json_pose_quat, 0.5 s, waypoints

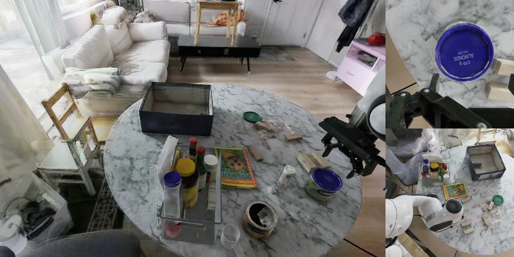R 404 -189 114, 0 0 -100, 94 -33 0, 89. Camera 369 454 597, 59 -51 -63, -63 -78 5
{"arm": {"position": [0.404, -0.189, 0.114], "rotation": [0.001, -0.817, -0.577, 0.001], "gripper": 0.089}}

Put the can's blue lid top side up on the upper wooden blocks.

{"arm": {"position": [0.400, -0.184, 0.116], "rotation": [0.000, -0.819, -0.574, 0.000], "gripper": 0.088}}
